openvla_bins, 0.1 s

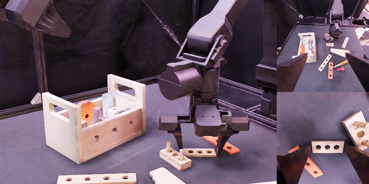R 135 126 756, 1 94 35, -100 0 2, 76. L -138 -100 528, 60 40 69, 64 27 -72, 86. Camera 389, 0 -94 -34

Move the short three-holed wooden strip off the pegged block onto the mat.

128 128 128 128 128 128 226 128 128 128 128 128 128 255
